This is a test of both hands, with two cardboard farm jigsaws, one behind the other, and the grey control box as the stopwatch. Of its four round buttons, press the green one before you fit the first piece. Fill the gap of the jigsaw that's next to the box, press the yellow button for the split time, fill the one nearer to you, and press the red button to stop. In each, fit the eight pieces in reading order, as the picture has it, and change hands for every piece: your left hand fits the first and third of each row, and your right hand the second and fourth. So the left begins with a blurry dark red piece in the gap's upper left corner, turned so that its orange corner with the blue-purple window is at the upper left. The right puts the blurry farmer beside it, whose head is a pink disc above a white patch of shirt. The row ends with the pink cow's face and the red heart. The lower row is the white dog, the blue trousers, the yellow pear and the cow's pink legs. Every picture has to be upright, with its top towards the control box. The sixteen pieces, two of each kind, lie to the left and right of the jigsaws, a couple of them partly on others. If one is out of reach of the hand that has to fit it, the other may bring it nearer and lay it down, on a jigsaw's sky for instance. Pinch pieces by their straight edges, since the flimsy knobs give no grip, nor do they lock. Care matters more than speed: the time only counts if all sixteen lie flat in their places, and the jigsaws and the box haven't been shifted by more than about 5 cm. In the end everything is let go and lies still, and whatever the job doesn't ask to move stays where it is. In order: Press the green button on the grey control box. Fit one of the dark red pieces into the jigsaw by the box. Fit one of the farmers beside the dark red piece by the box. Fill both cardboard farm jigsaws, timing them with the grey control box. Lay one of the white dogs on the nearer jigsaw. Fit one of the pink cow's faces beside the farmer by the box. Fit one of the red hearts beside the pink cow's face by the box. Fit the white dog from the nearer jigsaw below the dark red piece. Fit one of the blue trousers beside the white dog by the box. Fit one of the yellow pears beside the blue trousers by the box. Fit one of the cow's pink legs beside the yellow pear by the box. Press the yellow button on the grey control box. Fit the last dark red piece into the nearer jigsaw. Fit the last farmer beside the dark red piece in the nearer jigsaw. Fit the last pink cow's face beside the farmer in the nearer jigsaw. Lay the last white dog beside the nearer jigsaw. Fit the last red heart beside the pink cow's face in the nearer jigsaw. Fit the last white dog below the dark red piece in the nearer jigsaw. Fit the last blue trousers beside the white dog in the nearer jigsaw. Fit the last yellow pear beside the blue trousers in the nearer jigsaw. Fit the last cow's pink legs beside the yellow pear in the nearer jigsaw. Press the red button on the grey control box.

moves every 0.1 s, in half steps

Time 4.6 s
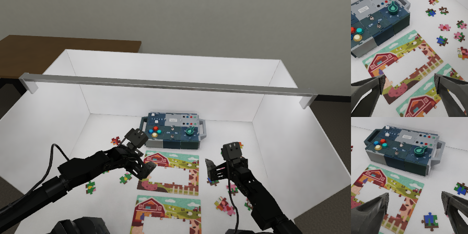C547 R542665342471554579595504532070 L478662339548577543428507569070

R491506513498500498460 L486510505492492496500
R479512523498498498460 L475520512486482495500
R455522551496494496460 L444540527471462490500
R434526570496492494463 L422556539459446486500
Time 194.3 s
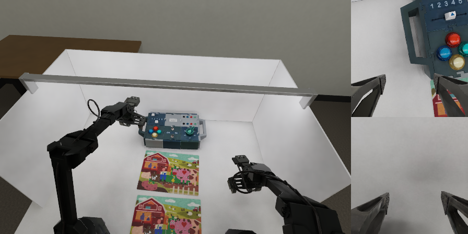C547 R577711326500600499599500511069 L450699411508596528403502523068

L500496502
L500496502
hold
hold
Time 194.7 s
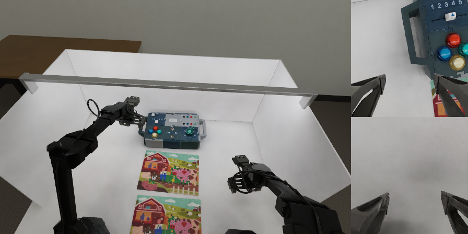C547 R577711326500600499599500511069 L450699411508596528403502523068

hold
hold
hold
hold
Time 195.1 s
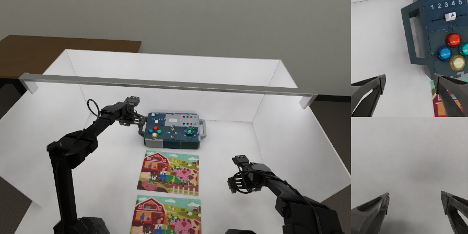C547 R577711326500600499599500511069 L450699411508596528403502523068

hold
hold
hold
hold
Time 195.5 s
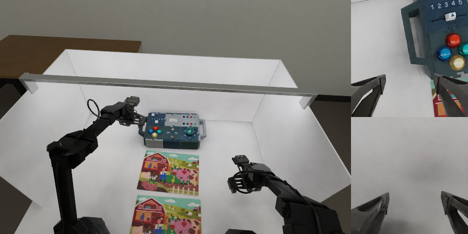C547 R577711326500600499599500511069 L450699411508596528403502523068

hold
hold
hold
hold
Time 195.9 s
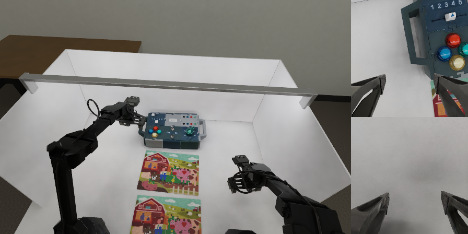C547 R577711326500600499599500511069 L450699411508596528403502523068

done
